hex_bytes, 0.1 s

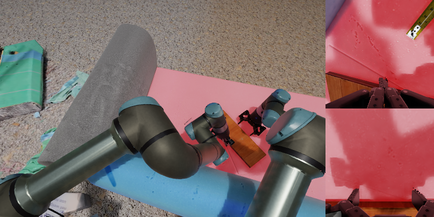R 489 1012 411, -20 97 -14, 57 0 -82, 87. L 359 993 317, 43 88 -22, -49 43 76, 0. Camera 1024, 0 88 48, 100 0 0

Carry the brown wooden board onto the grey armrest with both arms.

8027FF81080080080000C7FC80C812800800800FFE
